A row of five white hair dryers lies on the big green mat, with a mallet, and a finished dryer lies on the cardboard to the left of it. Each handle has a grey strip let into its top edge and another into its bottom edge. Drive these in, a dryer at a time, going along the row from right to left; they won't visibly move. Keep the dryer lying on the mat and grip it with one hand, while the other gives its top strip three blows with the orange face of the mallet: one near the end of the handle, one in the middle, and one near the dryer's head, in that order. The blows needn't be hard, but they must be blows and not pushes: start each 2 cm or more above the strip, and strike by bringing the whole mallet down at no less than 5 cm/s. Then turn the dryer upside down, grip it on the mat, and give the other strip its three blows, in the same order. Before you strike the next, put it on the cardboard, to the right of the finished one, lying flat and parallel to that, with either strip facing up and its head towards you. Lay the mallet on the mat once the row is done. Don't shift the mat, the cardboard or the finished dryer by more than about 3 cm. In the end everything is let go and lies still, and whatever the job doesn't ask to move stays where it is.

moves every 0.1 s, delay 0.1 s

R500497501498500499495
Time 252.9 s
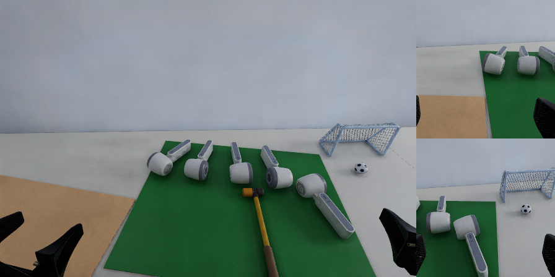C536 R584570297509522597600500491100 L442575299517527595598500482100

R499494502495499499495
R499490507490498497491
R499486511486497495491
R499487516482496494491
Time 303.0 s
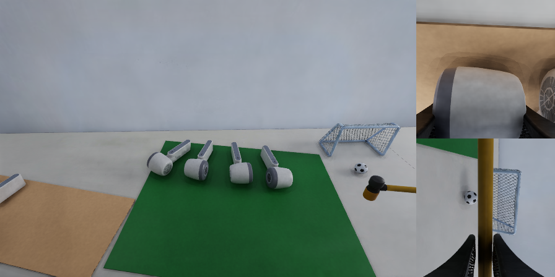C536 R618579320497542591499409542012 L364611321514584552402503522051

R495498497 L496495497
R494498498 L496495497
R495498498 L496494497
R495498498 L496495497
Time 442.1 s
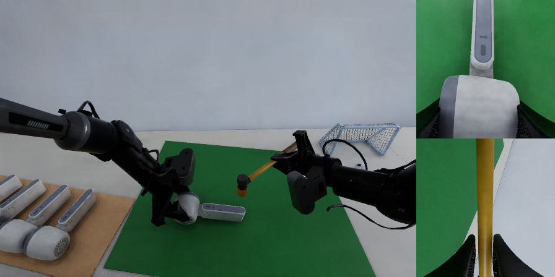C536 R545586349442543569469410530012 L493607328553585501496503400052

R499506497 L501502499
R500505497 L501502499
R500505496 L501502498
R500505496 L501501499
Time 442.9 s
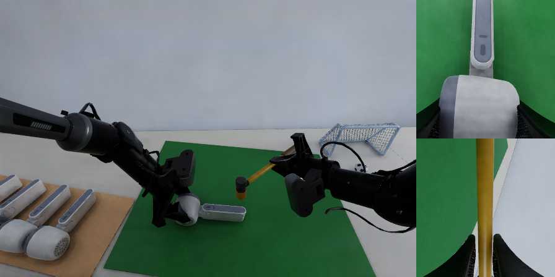C536 R545587349443545569468411532012 L493608328554584500497502400052

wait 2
R500514496
R500529493
R499539490
R499529493
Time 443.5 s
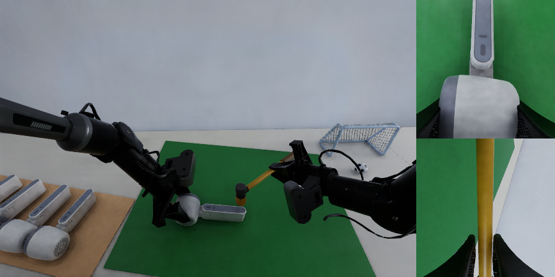C536 R545595346444547568467412534012 L493608328554584500497502400052

R499508498
R498495500
R490484502
R482473505
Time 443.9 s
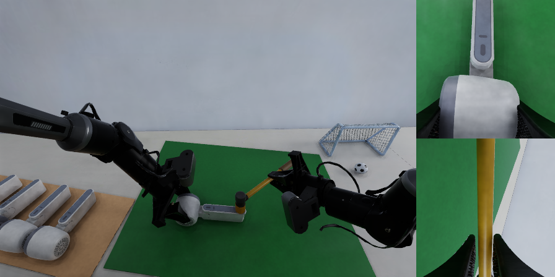C536 R545597346444546569468411533012 L493608328554584500497502400052

R475463507
R480467509
R488493505
R494518500
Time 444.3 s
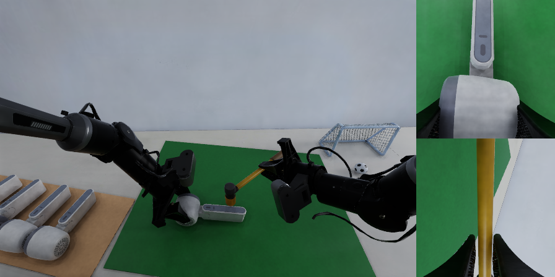C536 R537590347443546568467411533012 L493608328554584500496502400052

R496534496
R497526496
R497507498
R498494501
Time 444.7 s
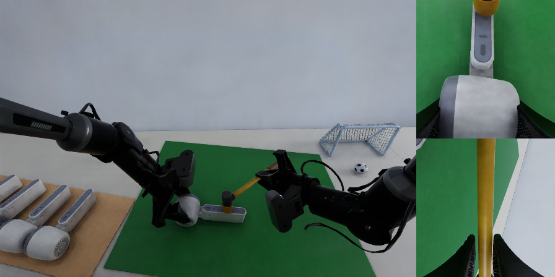C536 R537597346444546569469411534012 L493608328554584499496502400052

R489482503
R481471506
R475462508
R480466510
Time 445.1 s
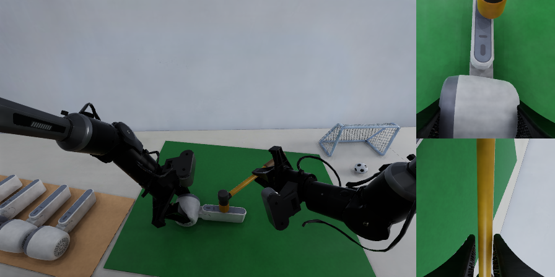C536 R532591346443547568466412533012 L493608328554584499496502400052

R487492505
R493517499
R495533496
R496526496
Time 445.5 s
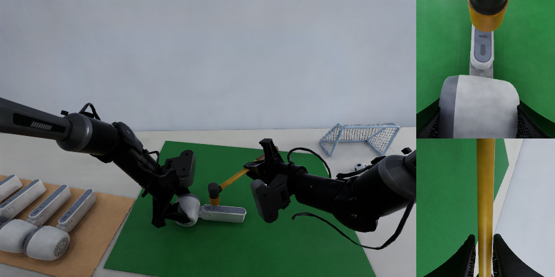C536 R529594347444547568467412534012 L493608328554584499496502400052

R497507499
R498493502
R501487503503498501490
R504481505504498501490
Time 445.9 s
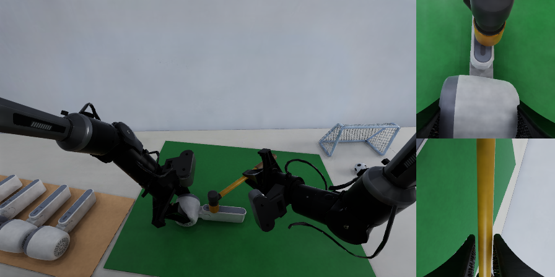C536 R529596346444546569468411534012 L493608328554584499496502400052

R513472509507499502490
R523467513508500503490
R523470513507501503490
R527474512506500503490 L501495500
